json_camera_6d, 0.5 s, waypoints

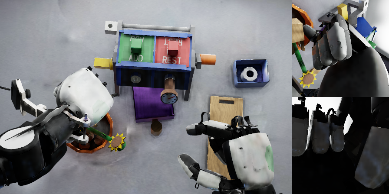R 78 85 721, -96 -26 10, -25 97 4, 34, tips 44 103 69, 46 44 74, 27 74 5, 40 74 -9, 51 73 -27. L -143 41 803, 9 54 84, 59 -70 39, 33, tips 35 -102 70, 35 -43 72, 12 -75 5, 24 -76 -10, 38 -78 -26. Camera 890, 0 -27 -96
{"right": {"position": [0.078, 0.085, 0.721], "rotation": [0.109, -0.016, 0.994, -0.254, 0.966, 0.044], "gripper": 0.034, "thumb": [0.044, 0.103, 0.069], "index": [0.046, 0.044, 0.074], "middle": [0.027, 0.074, 0.005], "ring": [0.040, 0.074, -0.009], "little": [0.051, 0.073, -0.027]}, "left": {"position": [-0.143, 0.041, 0.803], "rotation": [-0.799, -0.464, 0.382, 0.595, -0.701, 0.393], "gripper": 0.033, "thumb": [0.035, -0.102, 0.070], "index": [0.035, -0.043, 0.072], "middle": [0.012, -0.075, 0.005], "ring": [0.024, -0.076, -0.010], "little": [0.038, -0.078, -0.026]}}

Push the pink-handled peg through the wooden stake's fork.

{"right": {"position": [0.078, 0.084, 0.720], "rotation": [0.108, -0.015, 0.994, -0.252, 0.967, 0.042], "gripper": 0.041, "thumb": [0.044, 0.103, 0.068], "index": [0.046, 0.045, 0.074], "middle": [0.027, 0.074, 0.005], "ring": [0.040, 0.074, -0.009], "little": [0.051, 0.073, -0.027]}, "left": {"position": [-0.153, 0.010, 0.756], "rotation": [-0.844, -0.218, 0.491, 0.386, -0.881, 0.272], "gripper": 0.040, "thumb": [0.035, -0.101, 0.070], "index": [0.035, -0.044, 0.071], "middle": [0.012, -0.075, 0.005], "ring": [0.024, -0.076, -0.010], "little": [0.038, -0.078, -0.026]}}
